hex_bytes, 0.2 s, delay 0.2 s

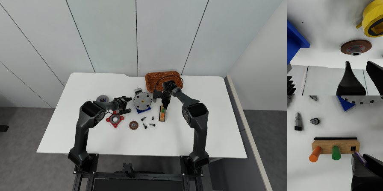R 165 923 506, 0 100 0, 14 0 99, 14. L -162 966 558, -18 75 64, -96 0 -28, 36. Camera 1014, 1 85 52, 100 -2 0

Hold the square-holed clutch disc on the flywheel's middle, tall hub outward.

7FD7FB842800800800FFF800800800800800800A32
